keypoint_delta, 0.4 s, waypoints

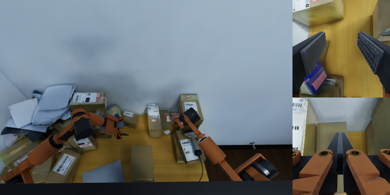R 156 790 550, 1 74 67, 100 -2 1, 0. L -107 705 384, 43 86 28, 1 31 -95, 48. Base. Camera 936, 0 75 66, 100 0 0

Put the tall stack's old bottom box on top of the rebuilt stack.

R500500503493494505493495505 L500500500500502496500499505 B500500500
